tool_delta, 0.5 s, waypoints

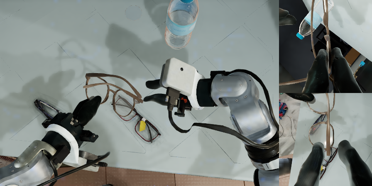R 21 666 202, -86 49 16, 20 3 98, 16. L -85 664 181, 49 40 77, -76 63 16, 3. Camera 847, 0 96 29, 100 0 0

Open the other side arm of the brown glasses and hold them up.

R493498515504493501501 L500496503504501489497
